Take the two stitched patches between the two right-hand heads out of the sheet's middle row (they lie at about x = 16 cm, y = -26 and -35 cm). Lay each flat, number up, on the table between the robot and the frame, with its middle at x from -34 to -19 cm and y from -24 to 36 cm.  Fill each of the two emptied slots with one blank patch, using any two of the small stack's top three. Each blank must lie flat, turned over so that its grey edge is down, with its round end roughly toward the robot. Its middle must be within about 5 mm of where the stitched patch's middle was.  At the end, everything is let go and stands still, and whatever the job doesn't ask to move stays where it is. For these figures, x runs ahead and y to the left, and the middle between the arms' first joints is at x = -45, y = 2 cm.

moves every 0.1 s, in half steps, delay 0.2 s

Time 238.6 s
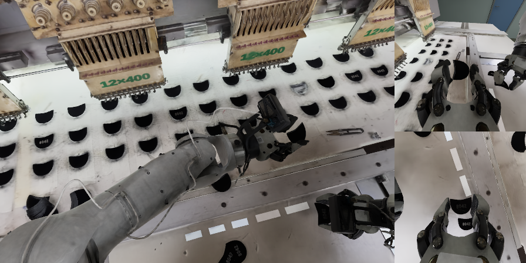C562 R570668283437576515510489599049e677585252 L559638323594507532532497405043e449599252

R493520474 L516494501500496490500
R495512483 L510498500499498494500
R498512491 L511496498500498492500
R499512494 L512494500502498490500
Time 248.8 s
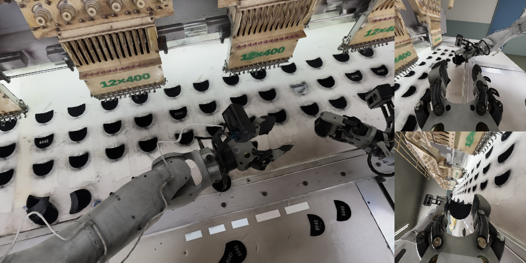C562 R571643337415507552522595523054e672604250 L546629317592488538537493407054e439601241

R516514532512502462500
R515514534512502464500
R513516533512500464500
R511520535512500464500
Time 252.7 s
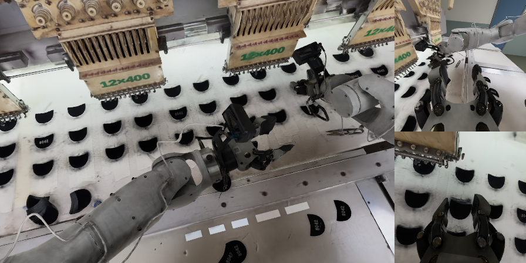C562 R579671388480567572592486538054e640615282 L546629317592488537537493407054e439602240

R499506504
R498510500
R500512498
R498512498
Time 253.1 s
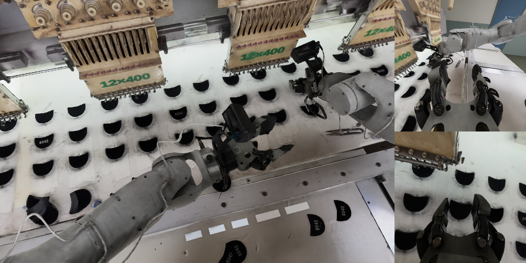C562 R578671389480566572592486538054e639615283 L546629317592488537537493407054e439602240

R500510498500500498514
R498508498500500498509
R501508496498500500505
R501506496
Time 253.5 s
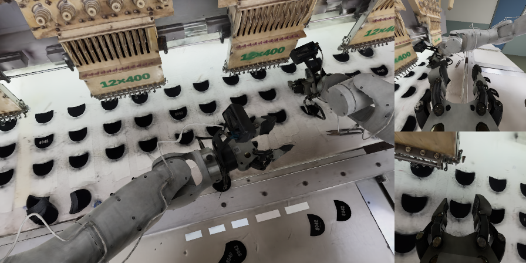C562 R578673390481566573592485538060e638615283 L546629317592488537537493407054e439602240

R501504496
R500504498
R500504498
R500504498
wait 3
R502492492
R503482484
R510468471
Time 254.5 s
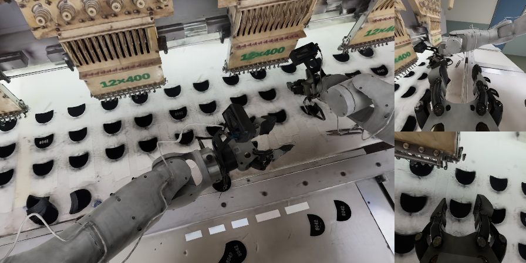C562 R578673389481566572592486538063e638615283 L546629317592488537537493407054e439602240

R512462460
R517454440
R517446426
R517438426
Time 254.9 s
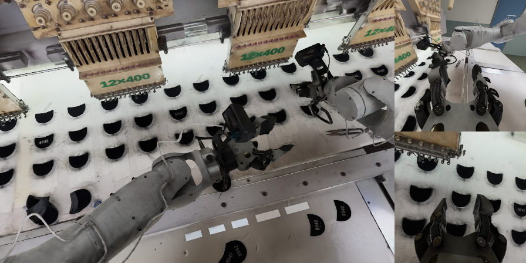C562 R580667382481567572592486537063e645613280 L546629317592488537537493407054e439602240

R517436430
R513440446
R508448461
R504470480
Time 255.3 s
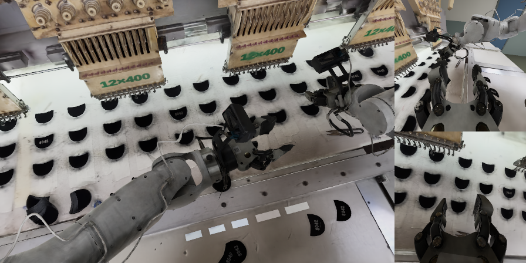C562 R583656367481567572592486538063e656608274 L546629317592488537537493407054e439602240

R503488496
hold
R502496502
hold
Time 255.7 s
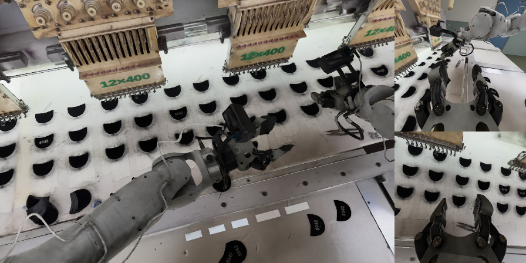C562 R584651363481567572591486538063e660606272 L546629317592488537537493407054e439602240

R502496502
hold
hold
hold
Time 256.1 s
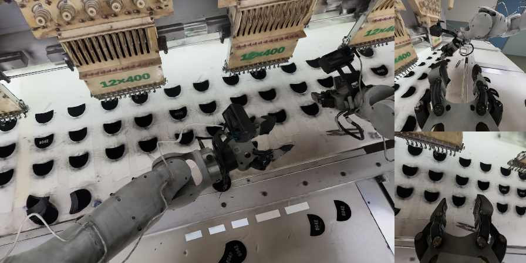C562 R584651364481567572591486538063e660606272 L546629317592488537537493407054e439602240

hold
hold
hold
hold
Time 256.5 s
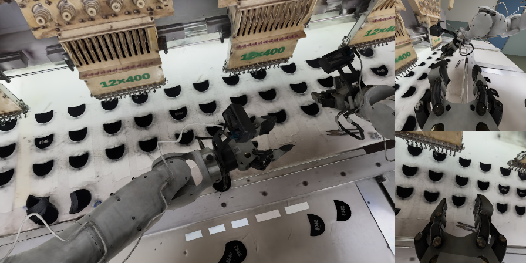C562 R584651364481567572591486538063e660606272 L546629317592488537537493407054e439602240

hold
hold
hold
hold
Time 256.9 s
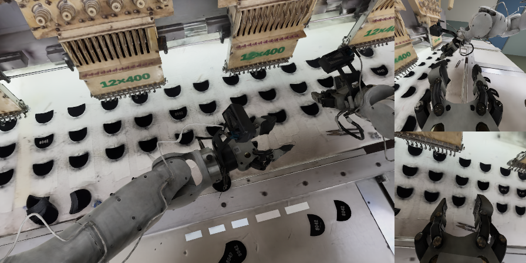C562 R584651364481567572591486538063e660606272 L546629317592488537537493407054e439602240

done
